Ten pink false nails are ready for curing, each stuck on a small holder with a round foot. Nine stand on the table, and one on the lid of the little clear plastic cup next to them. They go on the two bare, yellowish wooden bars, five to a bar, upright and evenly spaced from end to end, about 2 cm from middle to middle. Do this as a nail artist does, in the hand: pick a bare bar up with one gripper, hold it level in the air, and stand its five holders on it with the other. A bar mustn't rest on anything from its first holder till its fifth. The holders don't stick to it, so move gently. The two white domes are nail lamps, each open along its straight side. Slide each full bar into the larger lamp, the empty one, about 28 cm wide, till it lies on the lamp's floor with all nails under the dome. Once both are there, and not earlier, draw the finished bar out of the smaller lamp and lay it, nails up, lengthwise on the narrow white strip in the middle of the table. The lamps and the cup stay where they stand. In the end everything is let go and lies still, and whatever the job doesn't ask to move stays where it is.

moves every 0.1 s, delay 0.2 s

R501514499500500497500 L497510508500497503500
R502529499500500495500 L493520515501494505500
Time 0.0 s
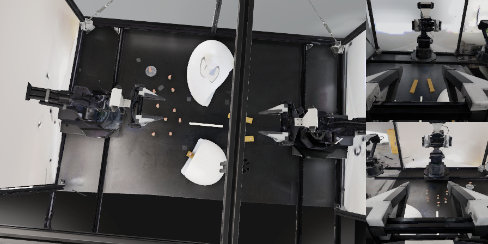C581 R565787295400496505505504600060 L485789309599496490490497401060

R502539498500500493500 L491528522501492507500
R502541497500500493500 L491530524501491507500
R503542496501500493500 L490531525501490508500
R502528497500500495500 L493521517500493506500
R503528497500500495500 L493521517500493506500
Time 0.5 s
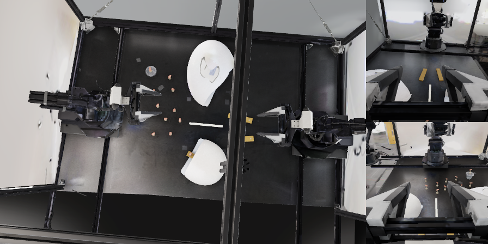C581 R566801295400505506506503600060 L482798316600504500500498400060

R503533497500500494500 L492525519500492506500
R503541496500500493500 L490530524501490507500
R502529497500500495500 L493520518501492505500
R503529497500499494500 L493521518500492506500
R505534497501499491500 L491524520500491507500
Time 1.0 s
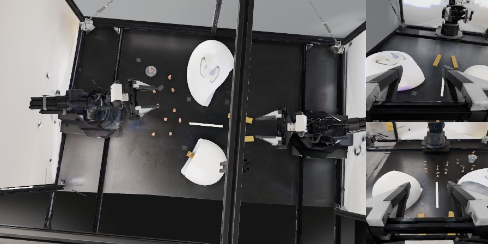C581 R567816294401515506507503600060 L478809325598514512512498401060

R506540496501499489500 L489528525500489508500
R507542494501497487500 L489528526499488509500
R508542494500496485500 L489529527497487511500
R508534495500496486500 L491525522497490510500
R508534496500496486500 L490524522497489510493
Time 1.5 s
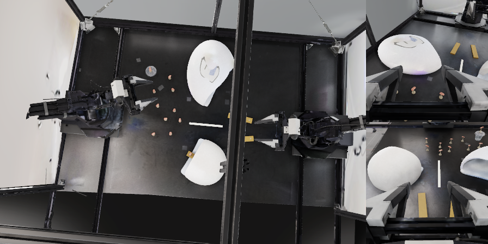C581 R570832292405530504505501600060 L474819334593524526527499404060

R509539495500496484500 L489525523497489510493
R509534496501497486500 L490522521497490509500
R509534495501497487489 L490521521496490509500
R508536495501496487489 L490522521496490510500
R508536494500496487494 L491520521496490509500
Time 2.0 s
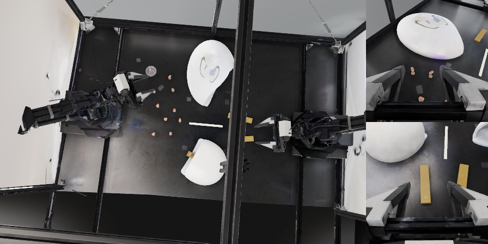C581 R573849291414551500501501600058 L469829344584538539542499409054

R504520496500498493500 L490520523496489509493
R500506499 L492517524496489508493
L493513524496490507500
R499498499 L497505516498494503500
R499498499 L499504513499495502500
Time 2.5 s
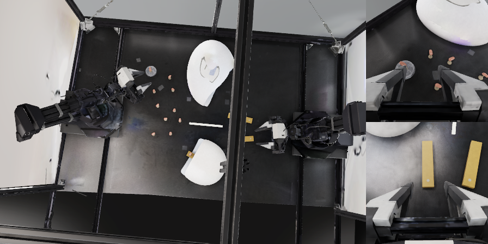C581 R576860289422563497497501600050 L464840352570553547556499417048

R498497500 L499504512499496502500
R500498499 L499504513498495502500
L499502512499495502500
L500501511499496501500
L500500510499497501500
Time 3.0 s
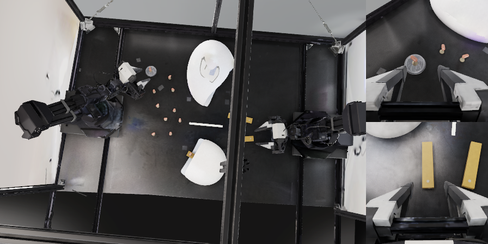C581 R576859289422563497497501600050 L461844357563559550563499422047

L500500510499497501500
L500500510500497501500
L501499509
L502498506
L503496505
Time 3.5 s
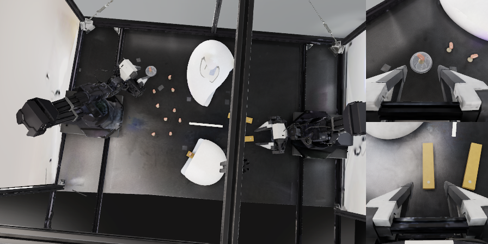C581 R576859289422562497497501600050 L460846360559563551566500425047

L503495504
L503495504
L503495504
L503495504
L502496503
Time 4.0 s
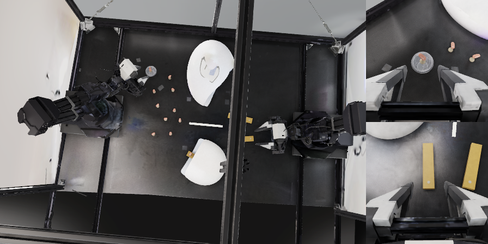C581 R576859289422562497497501600050 L460847360558563552566500425047

L501497502
hold
hold
hold
hold
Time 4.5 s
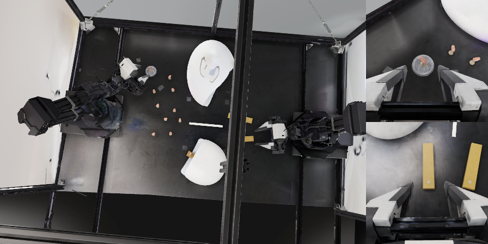C581 R576859289422562497497501600050 L460846361559562552567500425047

R496508500 L505507504499499500482
R492514499501499501500 L510514508499499501482
R491518499502499501494 L512516510499500500486
R490518500502499502494 L513513509500501500495
R493514500501499501492 L511511508
R496511500500500501495 L509509507
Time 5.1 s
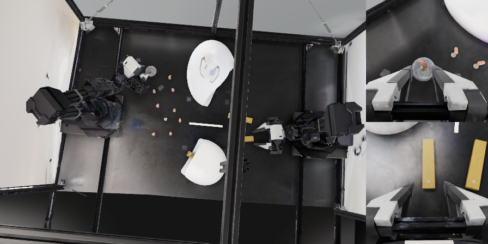C581 R574864289422562497496500600046 L463850364558563552568499426028

R498506501 L505505504
R499502501 L502502501
hold
hold
R500501501500500500460 L500501499500500500473
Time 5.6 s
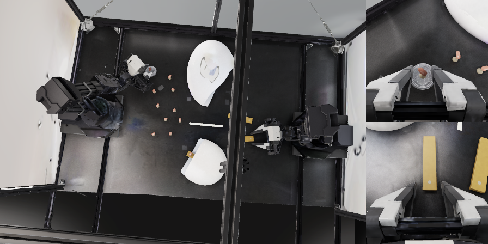C581 R573867288421561497495499600040 L466853366558563552567500426027

R500501501500500500460 L500501499500500500473
R500501501500501500474 L500500499500500500486
R500500502500501500478 L500500499500500500487
R500500501500500500478 L500500498500501500487
R500501501500500499478 L500500499500501500487
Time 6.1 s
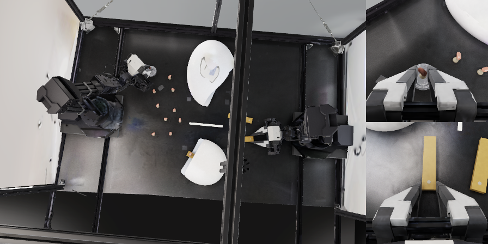C581 R573867288421561497495499600023 L466853366558563552568499427013

R496490502 L506493493500504500490
R492479503500501500490 L511486488500506500490
R478480508500503501490 L522487479500511500490
R466487510500503502490 L529493473500514500490
R462492513500504501490 L530497472500515499490
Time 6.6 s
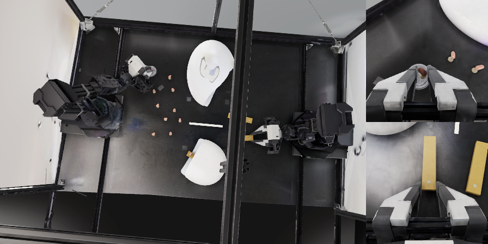C581 R571864290422563498496499600023 L468851364560563549564500423013

R460492513500504502490 L530500471500515500490
R459493513499504502490 L531500471500514500490
R458494513499504502490 L532500470500515500490
R471496509499503501490 L523499480500510499490
R471495508500503502490 L523499481500509499490
